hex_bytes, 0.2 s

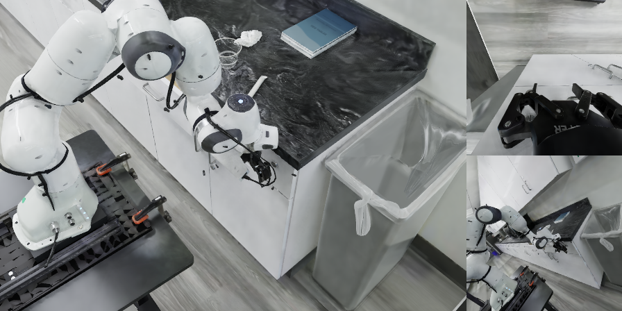R 64 1167 932, 13 98 12, -65 -1 76, 87. Camera 1008, 0 76 65, 100 0 0

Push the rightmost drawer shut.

8068017FC80080080000B
